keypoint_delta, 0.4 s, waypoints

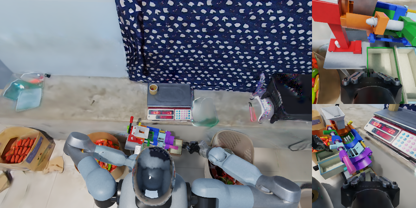R 194 1276 448, -54 69 48, 66 -1 75, 15. L -103 1391 431, 8 86 50, 99 0 -17, 3. Camera 1334, 0 85 52, 100 0 0

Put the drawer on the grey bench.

R500500500497500497503500504 L500501504513498501488498506
